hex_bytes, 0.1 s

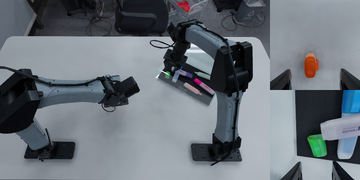R 180 662 481, -13 99 -6, 89 9 -44, 38. L -87 686 323, -5 91 41, 99 -2 15, 59. Camera 733, 0 88 47, 100 0 0

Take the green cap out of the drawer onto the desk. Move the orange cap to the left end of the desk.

80A80683480A806801A087FC7FF823800800800685
